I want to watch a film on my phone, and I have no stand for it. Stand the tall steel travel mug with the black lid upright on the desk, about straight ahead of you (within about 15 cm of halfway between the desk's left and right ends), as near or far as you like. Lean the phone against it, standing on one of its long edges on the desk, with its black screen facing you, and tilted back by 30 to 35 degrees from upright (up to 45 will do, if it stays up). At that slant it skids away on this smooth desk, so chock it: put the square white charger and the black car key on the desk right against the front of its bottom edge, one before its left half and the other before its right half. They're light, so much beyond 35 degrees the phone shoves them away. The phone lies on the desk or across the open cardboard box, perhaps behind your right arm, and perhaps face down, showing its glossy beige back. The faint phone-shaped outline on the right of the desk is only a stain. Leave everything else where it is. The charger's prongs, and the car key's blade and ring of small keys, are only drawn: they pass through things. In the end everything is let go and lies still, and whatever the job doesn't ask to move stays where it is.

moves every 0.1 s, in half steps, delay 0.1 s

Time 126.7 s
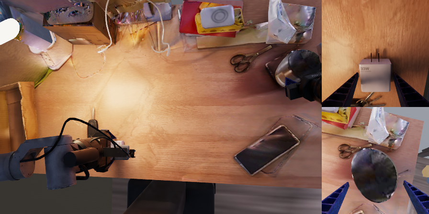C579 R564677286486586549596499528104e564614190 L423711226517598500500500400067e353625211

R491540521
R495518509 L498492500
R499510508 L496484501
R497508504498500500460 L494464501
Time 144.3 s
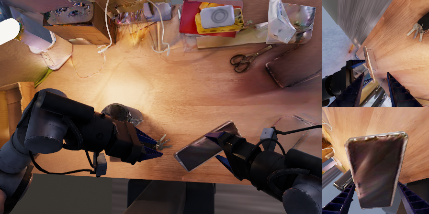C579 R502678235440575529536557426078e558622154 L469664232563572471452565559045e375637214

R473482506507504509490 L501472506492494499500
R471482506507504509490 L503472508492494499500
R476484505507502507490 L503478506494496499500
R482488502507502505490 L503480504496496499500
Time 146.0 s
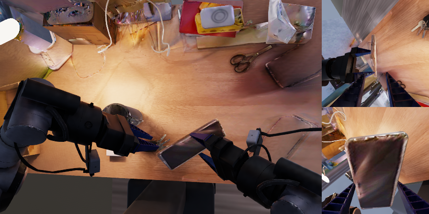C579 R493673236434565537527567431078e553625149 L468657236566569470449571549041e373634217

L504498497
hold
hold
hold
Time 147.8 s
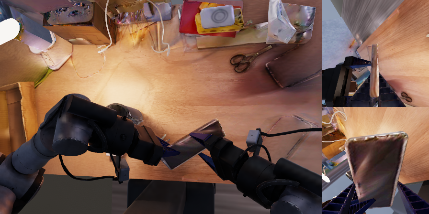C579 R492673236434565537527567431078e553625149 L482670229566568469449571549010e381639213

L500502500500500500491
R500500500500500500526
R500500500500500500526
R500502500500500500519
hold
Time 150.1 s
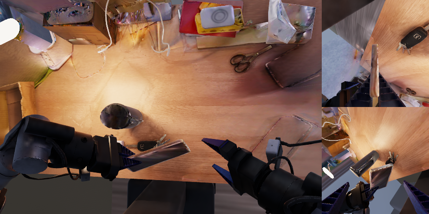C579 R501664231433564537526567431103e555619143 L451678221562574476469552580010e355636197

L438528518518518500491
L440530522516514502491
L445532527512516502491
L448534535512518502491
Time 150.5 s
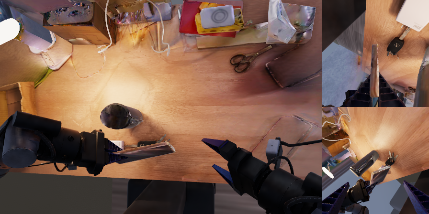C579 R501664231433565537527567431103e555619143 L440684224560577476482542589010e350632195

L449534541512516502491
L467520527508508501491
L475518527506506503491
L476518529506510503491
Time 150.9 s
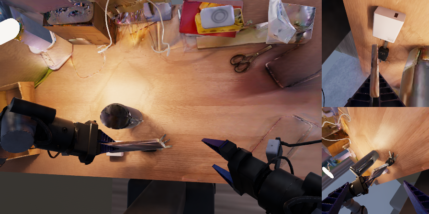C579 R501664231433565537527567431103e555619143 L433689230557579476490536593010e349631196

L477518527504508501491
L483514522504506501491
L484512518502506502491
L488508516502506502491
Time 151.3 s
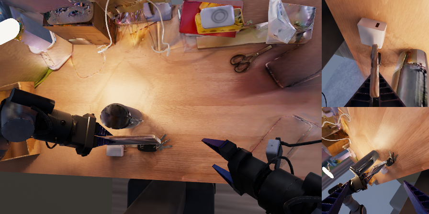C579 R501664231433565537527567431103e555619143 L429692235555580476495532595010e350630199

L493506509
L495504507
L493504507502502500491
L493504509
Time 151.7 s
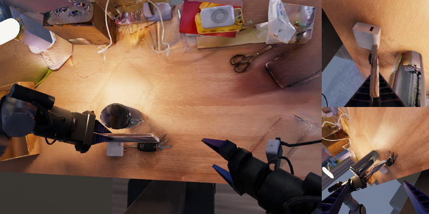C579 R501664231433565537527567431103e555619143 L428693236554580475497531595010e350630201

L493504511502502502491
L493504511
L493504509502504502491
L495504505
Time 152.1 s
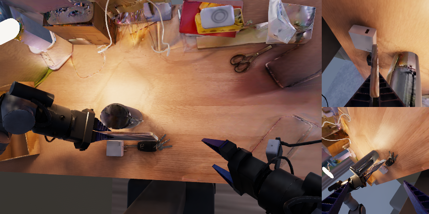C579 R501664231433565537527567431103e555619143 L426694238553581475499530596010e351630201

L499502504
hold
hold
hold
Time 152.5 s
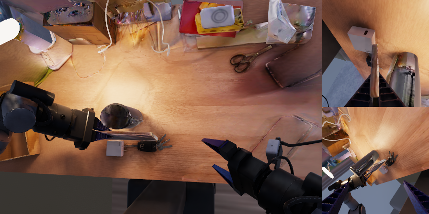C579 R501664231433565537527567431103e555619143 L426694239553581475500529596010e351630202

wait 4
L498506500
L498510500498500500491
L500524500494500499491
L502534500490500499491
L500530500478498501491
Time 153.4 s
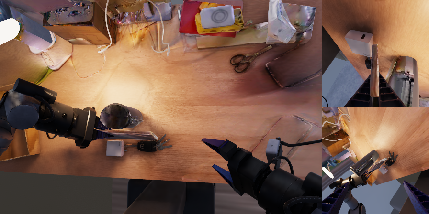C579 R501664231433565537527567431103e555619143 L426698239553581473500532595010e353631203

L500522500470498500491
L501516504472498500491
L498514500474498499491
L498508500484498500491
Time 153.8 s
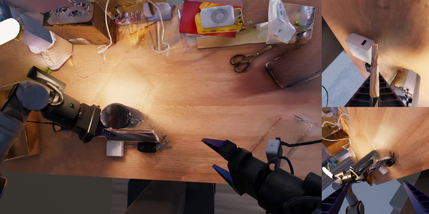C579 R501664231433565537527567431103e555619143 L426703238553573457500551586010e361632211

L498504500492500501491
L500500500498500500521
L502500500500500500521
L502500500500500500516
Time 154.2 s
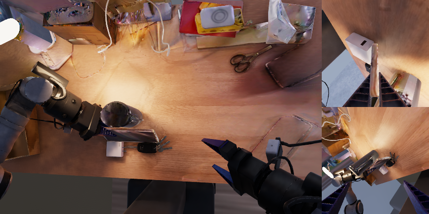C579 R501664231433565537527567431103e555619143 L426703239553572455500553585027e364632213

hold
hold
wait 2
L495494505
L489486510
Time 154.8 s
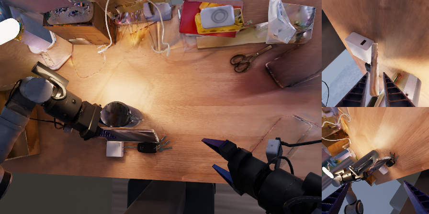C579 R501664231433565537527567431103e555619143 L426703238553571454500554584029e363631214

L475468522
L466452533
L454442536502498500519
L450436533502500500519e466454519
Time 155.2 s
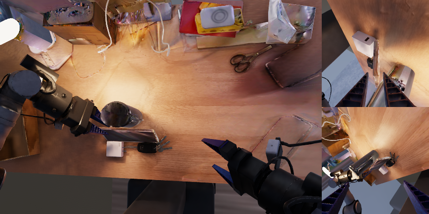C579 R501664231433565537527567431103e555619143 L420696242553571454500554584033e361628215

L450438519500500500540e459452511
L452444506500500502540
L466462501500502502540
L480474503502502500526
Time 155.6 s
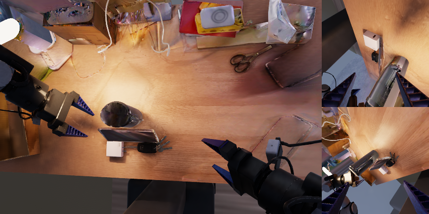C579 R501664231433565537527567431103e555619143 L410683246553572454499554584091e354620217

L492488501502500498513
L496496503e490486501
Le494488503
hold
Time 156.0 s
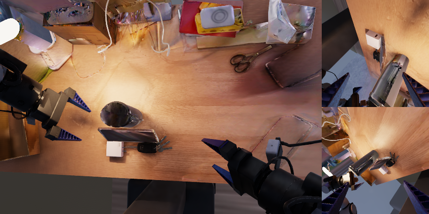C579 R501664231433565537527567431103e555619143 L409682246554571455500554584103e352618217

hold
hold
hold
hold
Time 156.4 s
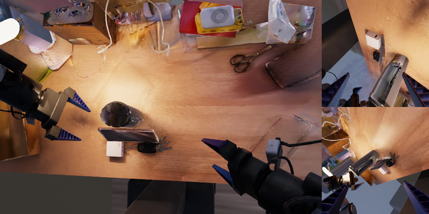C579 R501664231433565537527567431103e555619143 L409682246553571455500554584103e352618217

hold
hold
hold
hold
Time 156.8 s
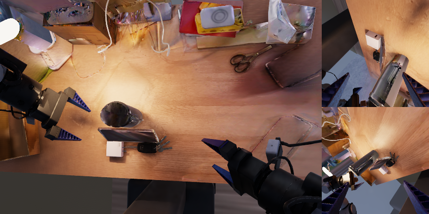C579 R501664231433565537527567431103e555619143 L409682246553571455500554584103e352618217

hold
hold
hold
hold
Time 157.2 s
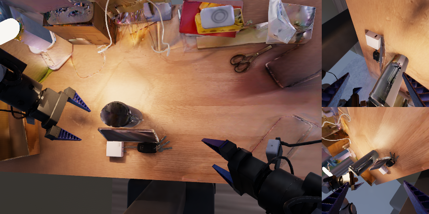C579 R501664231433565537527567431103e555619143 L409682246553571455500554584103e352618217

done
